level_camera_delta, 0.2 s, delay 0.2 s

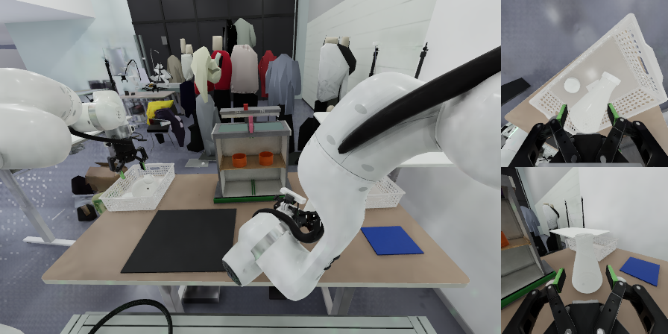R 177 434 552, 69 -1 72, 72 -1 -69, 81. L -527 441 796, 4 100 -5, 59 2 81, 81. Camera 547, -2 47 88, 100 4 0

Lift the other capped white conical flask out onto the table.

R500501500500500500501 L523500528496555495499
